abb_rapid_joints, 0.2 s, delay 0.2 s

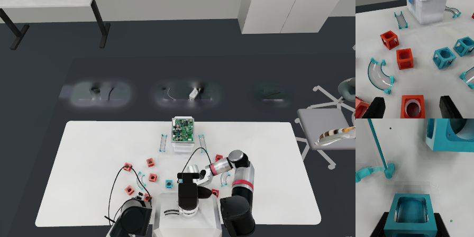R joints -86 -39 99 -113 121 -76 106, 206 -101 49, 0 -17 -98, 100 -2 0, 45. L joints 48 34 -9 -125 -23 -13 55, 127 248 117, 79 -31 -53, -37 -93 0, 67. Camera -89 17 1425, 51 2 -86, 0 -100 -2
T_ROB_R: MoveAbsJ [-85.6,-38.5,99.2,-112.7,121.3,-76.3,106.4], vmax, fine, tool0;
T_ROB_R: g_MoveTo 44.7;
T_ROB_L: MoveAbsJ [47.9,33.6,-8.7,-125.5,-23.1,-12.9,54.6], vmax, fine, tool0;
T_ROB_L: g_MoveTo 66.5;

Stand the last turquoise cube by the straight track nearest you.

T_ROB_R: MoveAbsJ [-84.2,-37.3,100.3,-110.0,122.7,-74.9,105.8], vmax, fine, tool0;
T_ROB_R: g_MoveTo 31.8;
T_ROB_L: g_MoveTo 66.7;
